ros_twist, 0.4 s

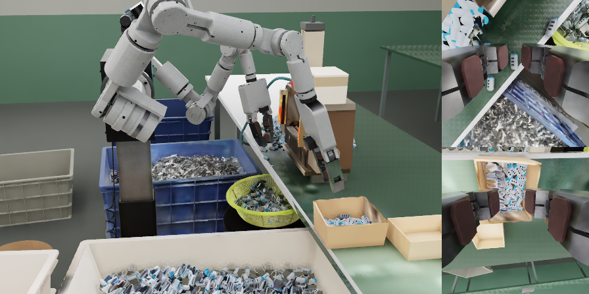R 597 -516 176, 35 8 -93, -1 100 8, 51. L 567 213 44, 22 -16 -96, -76 -64 -7, 33. Camera 84 -1769 769, 13 93 -34, 99 -14 0

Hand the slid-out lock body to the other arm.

right_twist: {linear: {x: 0.000, y: 0.000, z: 0.000}, angular: {x: 0.00, y: 0.00, z: 0.00}}
right_gripper: {position: 0.052}
left_twist: {linear: {x: 0.013, y: -0.011, z: -0.037}, angular: {x: 0.00, y: -0.01, z: -0.01}}
left_gripper: {position: 0.037}
